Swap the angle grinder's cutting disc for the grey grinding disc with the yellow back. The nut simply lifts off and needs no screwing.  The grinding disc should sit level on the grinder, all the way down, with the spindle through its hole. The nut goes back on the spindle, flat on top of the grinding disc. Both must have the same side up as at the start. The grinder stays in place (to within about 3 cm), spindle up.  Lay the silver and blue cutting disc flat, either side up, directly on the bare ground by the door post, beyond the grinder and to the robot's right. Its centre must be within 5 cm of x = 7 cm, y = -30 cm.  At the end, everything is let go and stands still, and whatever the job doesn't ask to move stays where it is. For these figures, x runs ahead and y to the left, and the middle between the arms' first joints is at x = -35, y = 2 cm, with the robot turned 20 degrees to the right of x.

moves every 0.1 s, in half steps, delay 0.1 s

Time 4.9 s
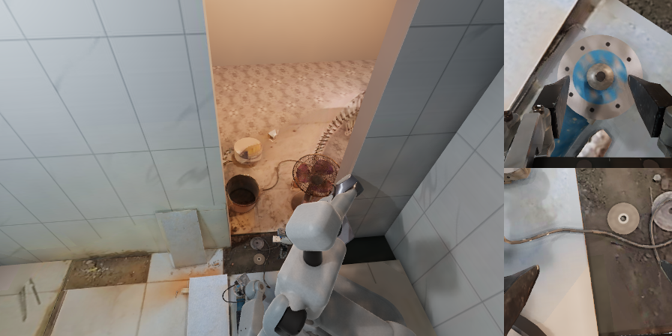C546 R541883436462593499501501600101e637773477 L484911395471590533578502563051e494827282

L497516507500500500494e477494512
L497514502500500500494e473490510
L496514498501500502494
L499514498
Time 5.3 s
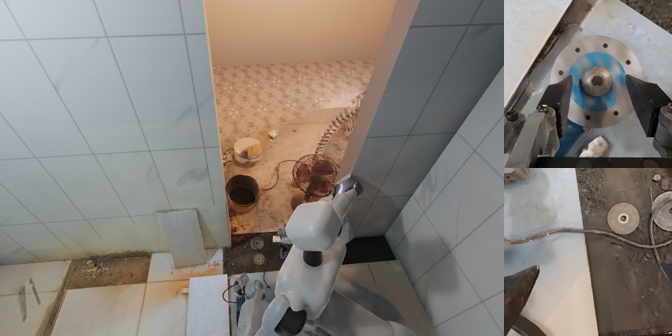C546 R541883436462593499501501600101e637773477 L483914396471590534577501563046e491827284

L501516497
L501516497e487496509
L504510500499500498468e487496509
L500502500498502501468
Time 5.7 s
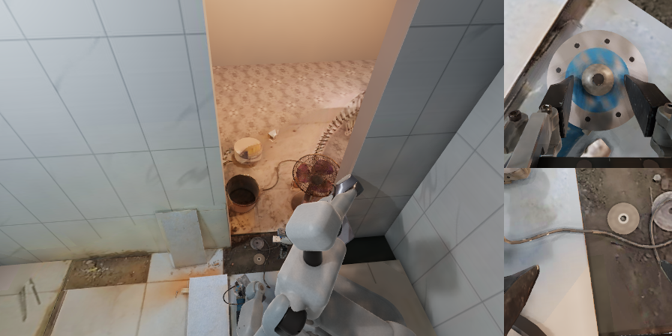C546 R541883436462593499501501600101e637773477 L484917396471590534577501564039e490827285

L499500498498500501478
L501502497498500501486
L502502499500500500486
L502502499500502500486
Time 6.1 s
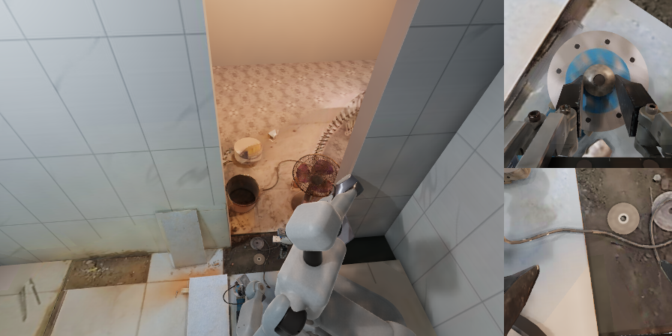C546 R541883436462593499501501600101e637773477 L483917396471590533577501564027e489826285

hold
hold
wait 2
L501498497
L499494498
